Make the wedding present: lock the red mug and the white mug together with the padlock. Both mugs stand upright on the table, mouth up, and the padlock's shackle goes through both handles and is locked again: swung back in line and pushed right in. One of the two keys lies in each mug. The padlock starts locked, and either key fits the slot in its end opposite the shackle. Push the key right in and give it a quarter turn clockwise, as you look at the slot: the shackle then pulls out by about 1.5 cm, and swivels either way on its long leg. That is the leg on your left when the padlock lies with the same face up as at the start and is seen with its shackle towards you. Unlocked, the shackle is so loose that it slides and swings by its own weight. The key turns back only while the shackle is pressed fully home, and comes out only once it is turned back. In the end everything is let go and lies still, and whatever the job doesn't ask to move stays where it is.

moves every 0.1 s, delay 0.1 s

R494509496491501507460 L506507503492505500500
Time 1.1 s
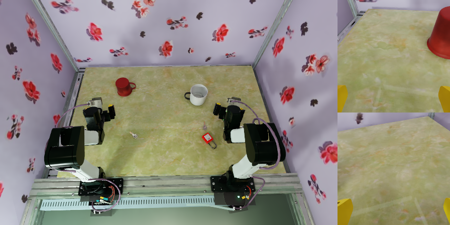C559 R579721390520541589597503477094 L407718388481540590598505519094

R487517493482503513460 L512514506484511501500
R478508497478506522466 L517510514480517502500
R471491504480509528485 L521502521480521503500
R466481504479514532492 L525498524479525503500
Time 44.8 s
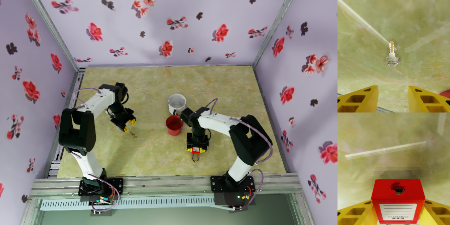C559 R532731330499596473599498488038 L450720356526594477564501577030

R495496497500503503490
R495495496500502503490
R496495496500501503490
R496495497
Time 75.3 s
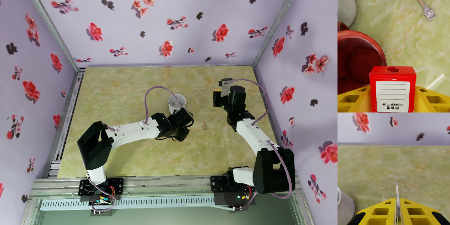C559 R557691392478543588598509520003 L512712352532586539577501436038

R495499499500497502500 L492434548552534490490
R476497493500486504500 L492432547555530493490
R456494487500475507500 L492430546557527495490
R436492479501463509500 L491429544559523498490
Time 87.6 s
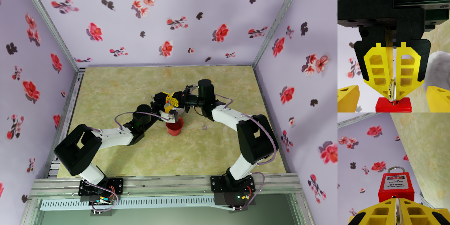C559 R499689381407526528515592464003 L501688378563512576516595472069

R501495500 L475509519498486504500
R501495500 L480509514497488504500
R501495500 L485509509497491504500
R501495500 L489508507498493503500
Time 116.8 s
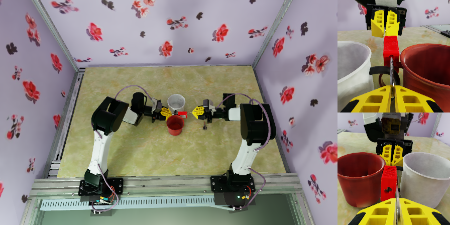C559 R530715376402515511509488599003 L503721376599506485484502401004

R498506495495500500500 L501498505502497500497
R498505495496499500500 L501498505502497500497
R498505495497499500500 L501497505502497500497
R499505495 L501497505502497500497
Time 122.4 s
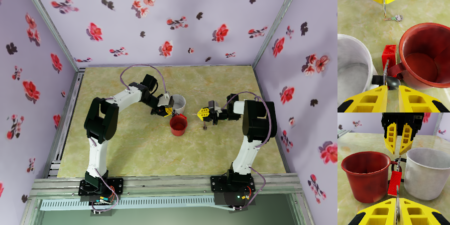C559 R536715374402515509508492599003 L501715377577562484480500402011

L475474505
L484482498
L492491492497501499500
L495495492496501499500
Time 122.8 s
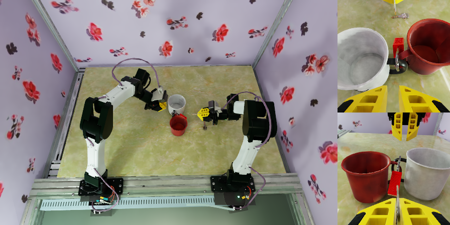C559 R536715374402515509508492599003 L495710381577563488481503402011

L496494493497501499500
L497494493496501499500
L498494494497500499500
L499494496
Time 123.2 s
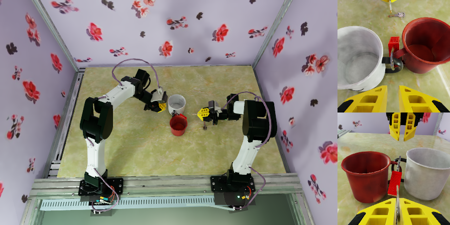C559 R536715374402515509508492599003 L494710380576563485480501402011

L499494498
L499497499
hold
L499503501
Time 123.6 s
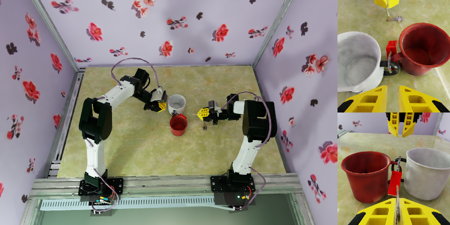C559 R536715374402515509508492599003 L494708379577562485480502402011

L499503501
L499503501
L499503501
L499503500
L499503500
L500503500
L500503500
R500487497494500498500 L488503509503493504500
R501474494488500496500 L476503518506486508500
R497466496483498488500 L465500525508479510500
R494462497481497480500 L460493532511475511500
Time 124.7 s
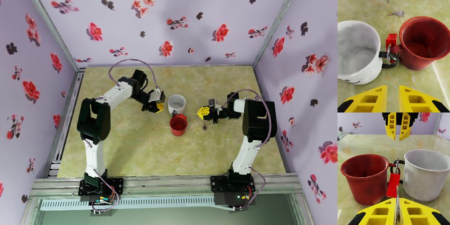C559 R536712375402517508508496600003 L490709379576564489487498401011

R488468501479497470500 L457490534512471511500
R482478500474498463500 L455491535511468511500
R478490502472503459500 L453493534510466509500
R480496505471509456500 L453492535510465508500
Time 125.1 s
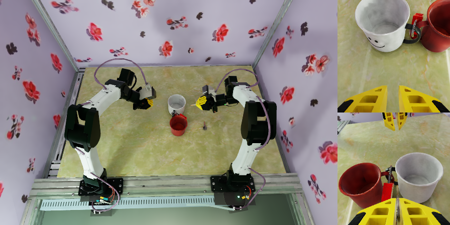C559 R532701381409541502505507600003 L476707385569571512514504401011

R483503509474517455500 L458492532509467506500
R486509514477522455500 L463491529509470504500
R487516517482529456500 L472492523507476503500
R487518520487534457500 L478493519506481502500
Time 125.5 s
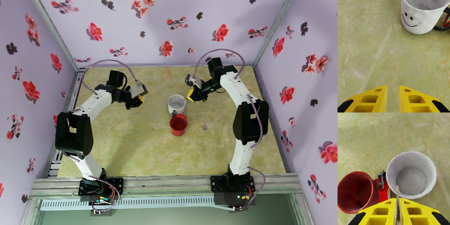C559 R522696388431572501521518596003 L464706390559574533541507409011

R485517519493538462500 L485494517507487502500
R483514520499540467500 L489494515507490502500
R486513517502537475500 L492494514507493502500
R488511516504533481500 L494493514507495502500
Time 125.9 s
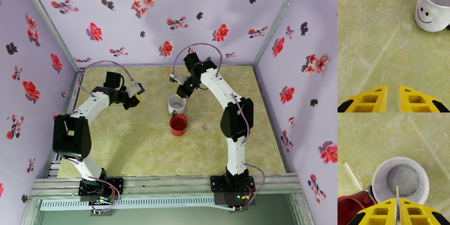C559 R511699393459590512553513584003 L460706391555575538551507414011

R496508512504525487500 L495493513508496502500
R500504511505518491500 L495493512508496503500
R504501510505511493500 L495493512508496503500
R503499509505506495500 L496493511507497502500
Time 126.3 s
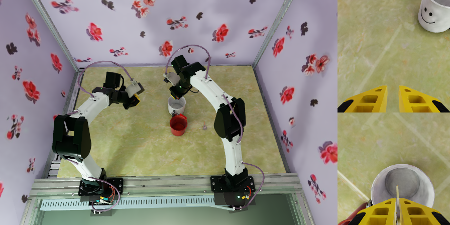C559 R507702394472594518571507571003 L459706392553574541553508416011

R502498508505503496500 L498495508505498501500
R501498507505502496500 L500498505
R501499507505502496500
R501499507505501496500
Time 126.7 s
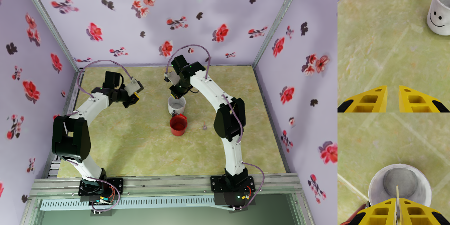C559 R508702394474595519573506568003 L459704395551573546555514418011

R500499506505501497500
R499498505504500498500 L501501498
R498498504503500499500 L501501498
R499499503 L501501498
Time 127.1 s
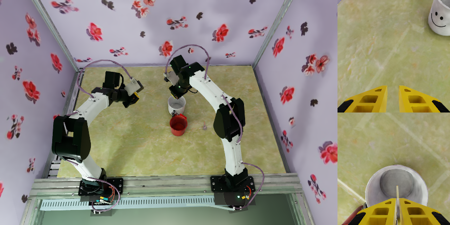C559 R508702395477595522573502568003 L458704395551573546555514418011

R499499502
hold
hold
hold
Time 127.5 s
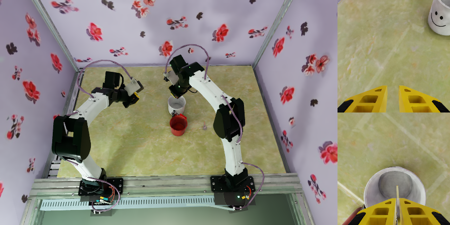C559 R508702396477595523574501568003 L458704395551573546555514418011

hold
R496504502
R493508504501500501500
R493513504
R494517503
R498522501
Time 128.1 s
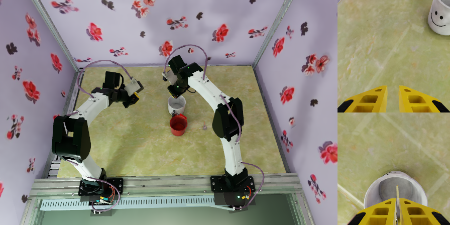C559 R506703398476594525573501568003 L458704395551573546555514418011

R501528498
R502530497
R502530497
R502529497
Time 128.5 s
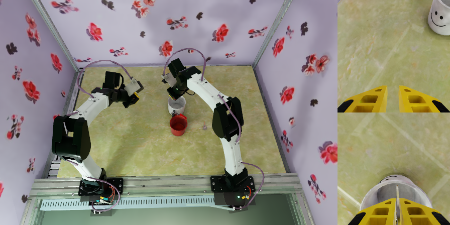C559 R505709398476594525573501568003 L458704395551573546555514418011

R502529497
R502523497
R502520497
R502519497
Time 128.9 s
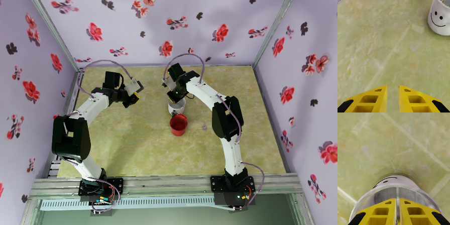C559 R505715398476594525573501568003 L458704395551573546555514418011

R503519496
R503518496
R503517495
R504517494498500499500
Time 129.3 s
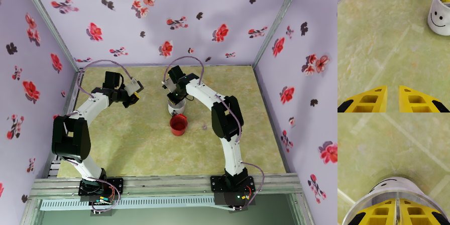C559 R505719398476594525573501568003 L458704395551573546555514418011

R504517494497500499500
R504516494497500499500
R504516494497500499500
R505516494497500498500
R505516494497500498500
R505516494497500498500
R505516494497500498500
R505516494497500498500
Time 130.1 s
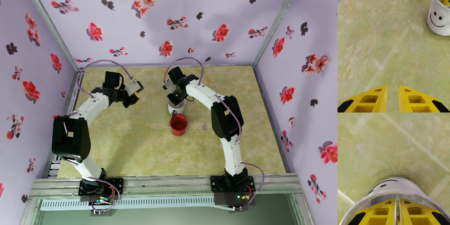C559 R505720398476594526573500568003 L459704395551572546555514418011

R505514494497500498500
R504509497
hold
R500494501
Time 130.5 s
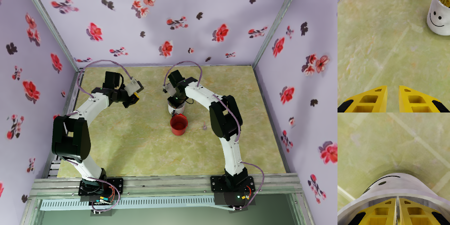C559 R506725396478595522573501568003 L458704394551573546555513418011

R500494501
R500494500
R500494500
R500494500
R500494500
R500495500
R500495500
R500495500
R500495500501500501514
R500495500501500501508
R500495500
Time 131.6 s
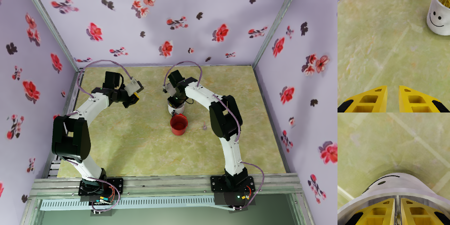C559 R506725396478595522573501568007 L458704394551573546555513418011

R499495501
R499495501
R499495501
R499496501
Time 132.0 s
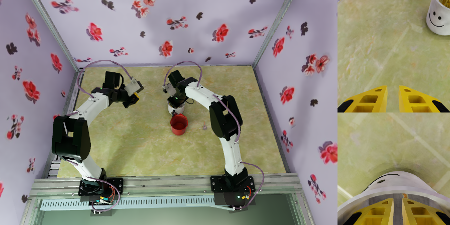C559 R507725396478595522573501568008 L458704394551573546555513418011

R499496501
R499496501
R499496501
R499496501
hold
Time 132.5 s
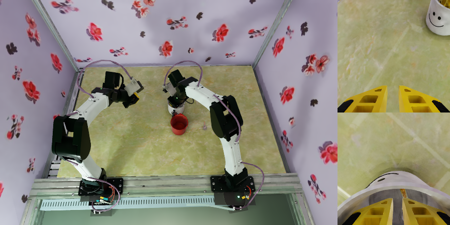C559 R506723396477595524573501568010 L458704394551573546555513418011

R500505499
R500508498
R500508498
R501507498
R501507498
R501507498
R500507498
R500506499
R500506499
R500506499
R502499496497500498500
R504493492495500497500
R507480489493501496500
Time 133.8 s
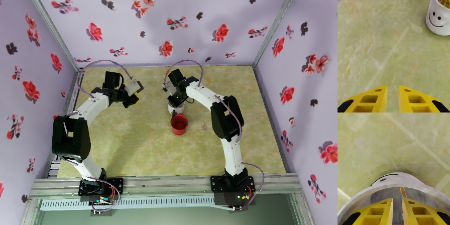C559 R506722396477594524573501568010 L458704394551573546555513418011

R509468489493502496500
R517459484490507496500
R528457475485512495500
R546464465479522493500
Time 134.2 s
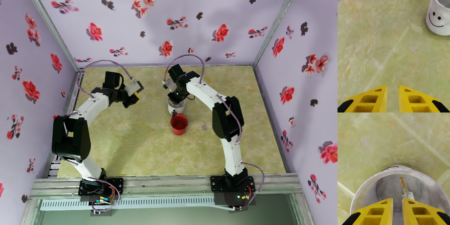C559 R508714394479596520575502567010 L458704394551573546555513418011

R560469458474531493500
R567483454473537493500
R567487454474539493500
R563498453476539493500
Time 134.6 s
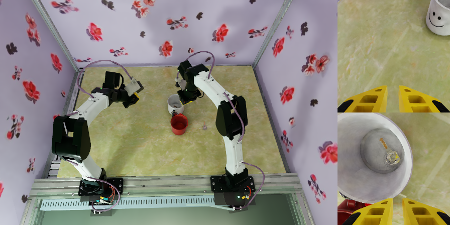C559 R524711387488599502591510541010 L459704394551573546555513418011

R559510451476537493500
R549518454478532493500
R540518460481527494500
R524506472488518496500
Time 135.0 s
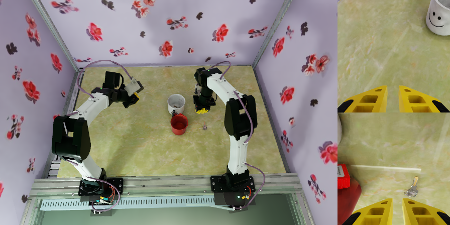C559 R542719376493598482600508504010 L459704394551573546555513418011

R513497482493511497500
R505490490498506499500
R503488491499503499500
R503488492
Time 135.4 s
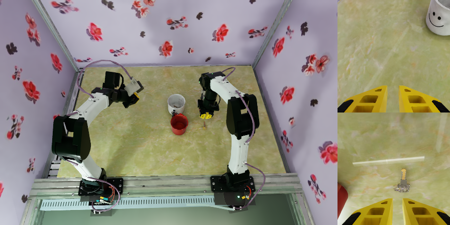C559 R546722372493597475600505493010 L459704394551573546555513418011

R503487493
R503487493
R503487493
R503488493
R503491493
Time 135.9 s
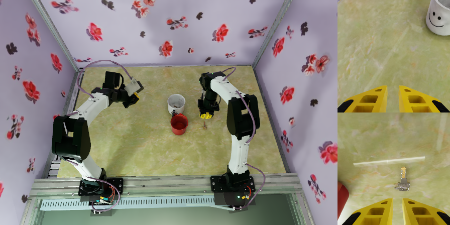C559 R546721372493597477600506492010 L459704394551573546555513418011

R503495492497501499500
R503499493496501499500
R502500495497500499500
R501500498
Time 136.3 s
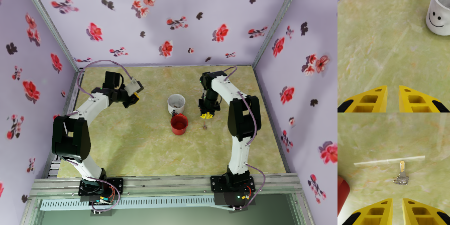C559 R546719371493597476599505491010 L459704394551573546555513418011

hold
hold
R500501502
R500501502
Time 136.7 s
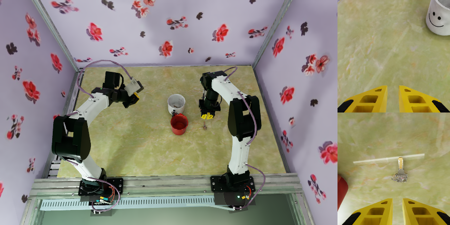C559 R546719370493596475599505491010 L459704394551573546555513418011

R500501502
R500501502
R500501502
R500501502
R500501502
R502514501495496498520
R503524501491494497520
R503526500491493496510
R503529499493494497500
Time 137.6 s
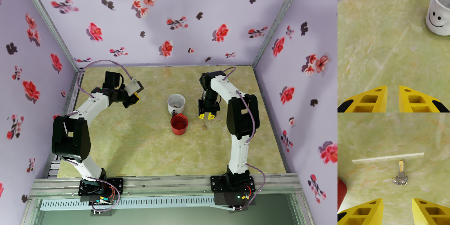C559 R546722371494596471600504492029 L459704394551573546555513418011

R503523499496495498500
R502522501498496498500
R502522502499497498500
R502524501499497498500
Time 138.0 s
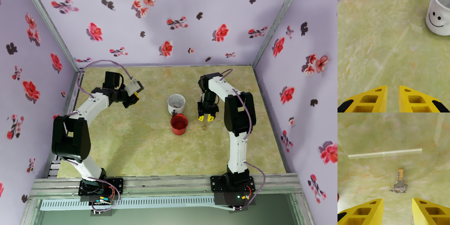C559 R546726370496594467600503495029 L459704394551573546555513418011

R502523500499497498500
R503524498498497498500
R503523498498497498500
R503523497498497498500
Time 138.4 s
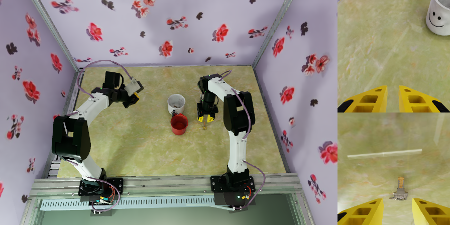C559 R546729371496594466600503495029 L459704394551573546555513418011

R503523498499498498500
R503522498499498498500
R502519498499498498500
R502517499499498498500
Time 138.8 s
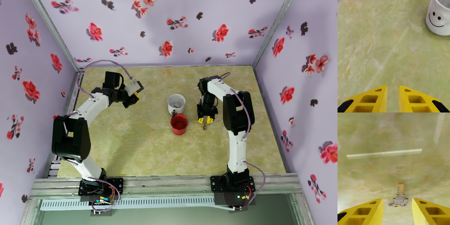C559 R547731370496594466600503495029 L459704394551573546555513418011

R502515499499498498500
R503515498499498498500
R503515498499498498500
R502512498499498498500
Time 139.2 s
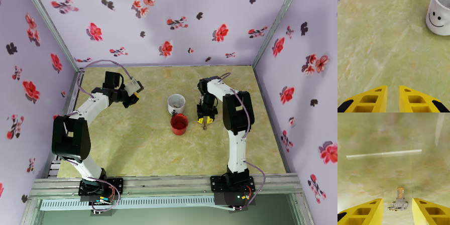C559 R547733370496594466600502496029 L459704394551573546555513418011

R501507500
R500504500
R501504501
R501504501
R501504501
R501504501
R501504501
R501504501
R501504501
R501504501
R501504501
R501504501500499499494
R501504501500499500494
